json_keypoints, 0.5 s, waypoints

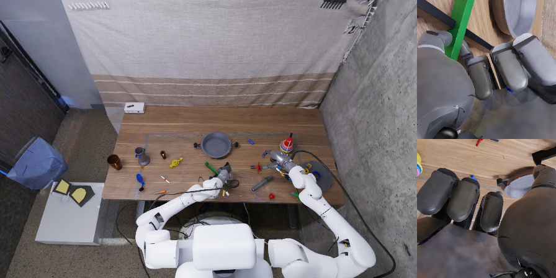R 491 -256 209, 8 45 -89, -96 29 6, 58, tips -56 -131 234, -55 -198 235, -22 -142 136, 2 -144 130, 17 -149 127. L 495 -13 31, 52 49 -70, 70 -71 2, 8, tips -67 161 210, -66 177 213, -40 150 120, -16 154 117, 1 158 112. Camera -108 40 1402, 54 1 -84, -1 -100 -2
{"right": {"points": [480.7, -310.0, 316.2, 527.8, -267.4, 207.2, 453.4, -245.1, 211.5], "thumb": [-55.9, -130.8, 234.4], "index": [-55.3, -198.1, 235.0], "middle": [-21.8, -142.1, 136.1], "ring": [1.8, -144.0, 130.2], "little": [17.3, -148.7, 126.7]}, "left": {"points": [432.7, -72.1, 114.7, 504.4, -23.1, 30.8, 485.2, -3.4, 30.3], "thumb": [-66.9, 160.9, 210.4], "index": [-66.1, 176.8, 212.6], "middle": [-39.8, 149.5, 119.6], "ring": [-15.6, 153.7, 116.7], "little": [1.1, 157.8, 111.9]}}

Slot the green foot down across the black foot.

{"right": {"points": [480.6, -309.8, 316.1, 529.0, -267.6, 207.1, 452.0, -244.5, 211.5], "thumb": [-55.8, -130.9, 234.4], "index": [-55.2, -197.8, 234.9], "ring": [1.8, -143.9, 130.3]}, "left": {"points": [433.1, -71.4, 109.3, 502.5, -19.7, 25.5, 488.5, -5.4, 25.2], "index": [-66.0, 176.6, 212.5]}}
